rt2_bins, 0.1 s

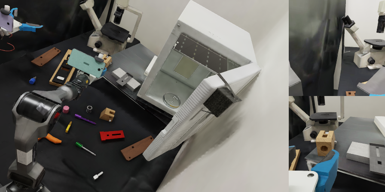R 541 -85 209, 95 26 -19, 27 -96 0, 75. L 516 350 234, 98 16 11, 16 -99 2, 148. Camera -174 -509 867, 74 13 -66, 47 -80 37

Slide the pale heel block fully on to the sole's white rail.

0 128 129 128 128 128 128 125 128 128 128 128 128 128 0
